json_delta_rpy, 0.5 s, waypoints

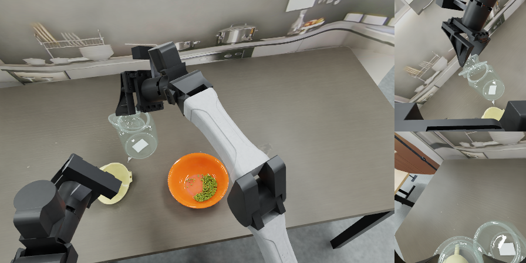R 506 97 228, 44 74 -51, 50 -67 -55, 59. L 340 190 262, 93 -26 -25, -36 -71 -60, 39. Camera -1 2 824, 57 -10 -82, -17 -99 0

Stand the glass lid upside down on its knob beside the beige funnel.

{"right": {"position": {"x": -38.2, "y": -0.6, "z": 8.5}, "rotation": {"roll": 19.0, "pitch": 21.3, "yaw": 6.0}, "grip": 0.25}, "left": {"position": {"x": 3.1, "y": -10.8, "z": 2.4}, "rotation": {"roll": 16.2, "pitch": -8.8, "yaw": -16.3}, "grip": 0.54}}
